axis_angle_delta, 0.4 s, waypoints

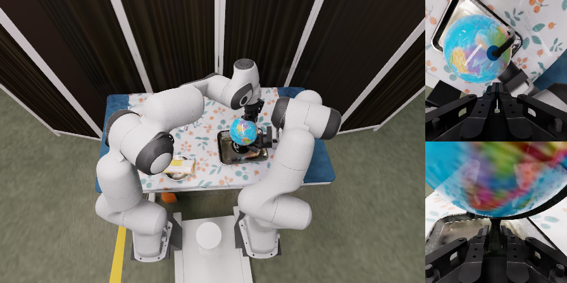R 418 -207 43, 13 96 -24, 99 -13 0, 17. L 418 -239 272, -8 -24 -97, 66 -74 13, 2. Camera -188 -35 1235, 46 -1 -89, -3 -100 -1

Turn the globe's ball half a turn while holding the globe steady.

right position: -1.2 -0.2 -0.7; rotation: 0.00 0.25 0.97 1.6; gripper: 0.0
left position: 0.6 -1.0 -3.4; rotation: -0.26 -0.87 -0.42 1.5; gripper: 0.0
